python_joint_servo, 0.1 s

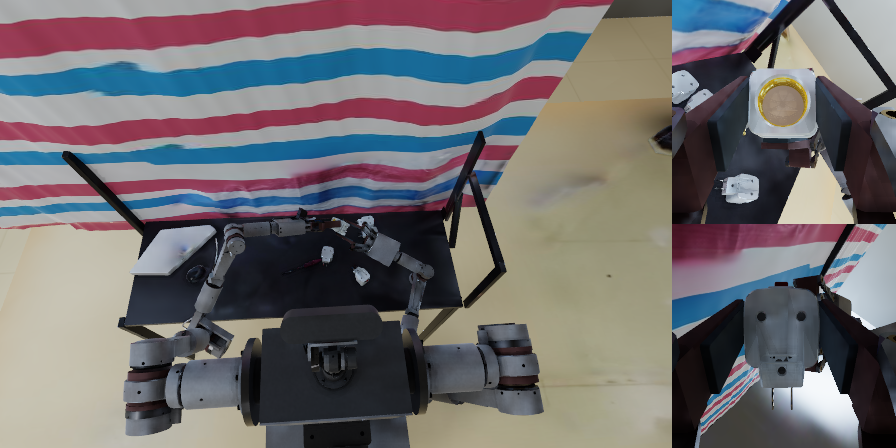R joints 102 -113 -63 -84 82 88 60, 471 -54 246, 41 86 30, -77 50 -40, 42. L joints -106 -88 124 -122 -51 69 -21, 480 -25 271, 20 -93 -30, -61 -36 71, 36. Camera -92 0 1314, 48 -3 -88, -6 -100 0
right.servo_j([1.773, -1.970, -1.093, -1.467, 1.430, 1.544, 1.040])
right.gripper.move(0.042)
left.servo_j([-1.854, -1.533, 2.159, -2.123, -0.893, 1.200, -0.366])
left.gripper.move(0.036)

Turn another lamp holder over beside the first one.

right.gripper.move(0.000)
left.servo_j([-1.854, -1.533, 2.158, -2.123, -0.894, 1.200, -0.366])
left.gripper.move(0.076)
